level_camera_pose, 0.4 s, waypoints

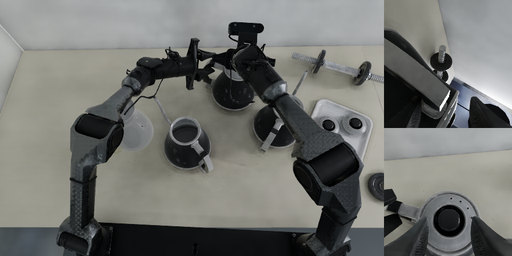R 124 630 490, 8 77 63, 99 0 -12, 41. L 39 701 535, 86 34 37, 13 -87 48, 46. Camera 869, -3 92 40, 100 3 0
R531657372508577563599500488041 L510675384586534537513413548046

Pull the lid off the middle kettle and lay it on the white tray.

R531657373508577563599500488042 L513679384586536535516414548047
